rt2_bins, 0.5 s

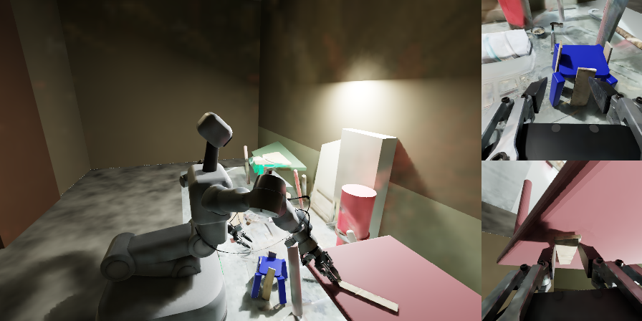R 433 -479 445, 47 -55 -69, 75 66 -1, 33. L 244 76 250, 72 -43 -54, -49 -87 4, 61. Camera -134 -1059 1161, 26 92 -29, 96 -27 0

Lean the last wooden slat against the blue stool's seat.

0 135 173 160 131 126 157 255 128 128 128 128 128 128 98
